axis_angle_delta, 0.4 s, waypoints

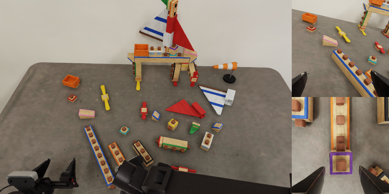R 172 21 60, 23 14 -96, 54 -84 0, 46. L 235 274 118, 96 -13 -26, -7 -97 25, 89. Camera 6 11 716, 65 0 -76, 2 -100 1

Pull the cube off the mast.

right position: 0.6 0.4 -1.5; rotation: 0.99 0.14 0.08 0.5; gripper: 4.5
